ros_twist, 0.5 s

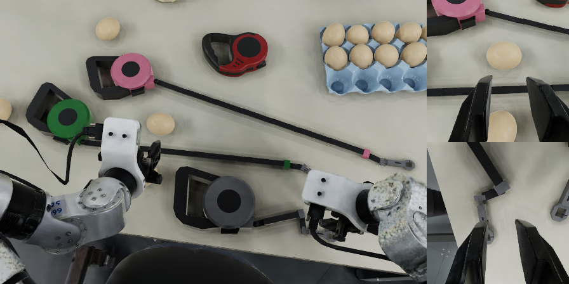R 222 -169 47, 1 31 -95, 98 -21 -6, 24. L 295 133 77, 79 -8 -60, -3 -99 10, 31. Camera 92 -5 685, 34 5 -94, 15 -99 0

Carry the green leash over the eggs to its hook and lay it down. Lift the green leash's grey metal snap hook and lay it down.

right_twist: {linear: {x: 0.035, y: 0.005, z: 0.004}, angular: {x: 0.01, y: -0.02, z: -0.16}}
right_gripper: {position: 0.025}
left_twist: {linear: {x: 0.081, y: 0.119, z: 0.009}, angular: {x: 0.05, y: 0.01, z: -0.02}}
left_gripper: {position: 0.031}
